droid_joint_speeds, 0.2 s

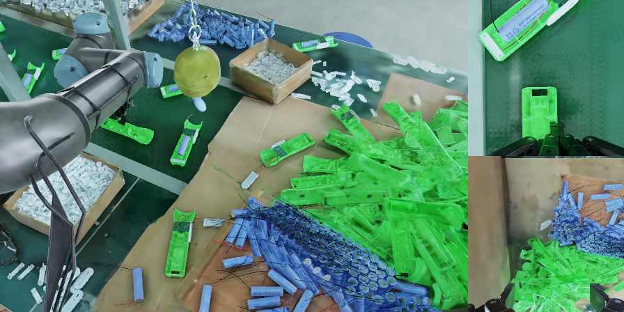R joints 46 -128 110 -94 -71 -42, 369 -288 417, 48 -2 -88, -2 100 -3, 87. L joints 110 -41 63 -112 -90 110, 691 624 21, 0 0 -100, 100 0 0, 2. Camera 160 -10 773, 57 28 -77, 45 -89 0

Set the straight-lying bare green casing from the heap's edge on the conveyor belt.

[0.00, 0.00, 0.00, 0.00, 0.00, 0.00, 0.00, 0.00, 0.00, 0.01, -0.01, 0.00, 0.00, 1.00]
